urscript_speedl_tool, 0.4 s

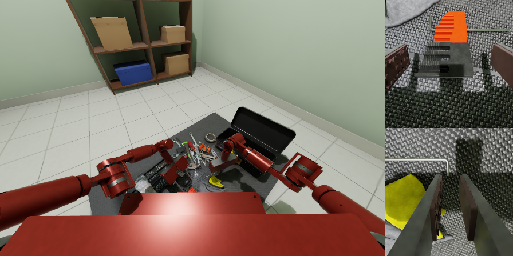R 184 780 362, 1 100 1, 93 -1 36, 14. L -36 781 285, 48 79 -38, -62 -1 -79, 76. Base. Camera 822, 0 71 71, 100 0 0

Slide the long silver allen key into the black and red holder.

speedl(in_tool([0.004, -0.002, 0.020, 0.01, -0.01, 0.00]), a=5) # right
rq_move(229) # right
speedl(in_tool([-0.003, -0.006, 0.018, 0.01, 0.01, -0.01]), a=5) # left
rq_move(53) # left
set_base([0.000, 0.000, 0.000])
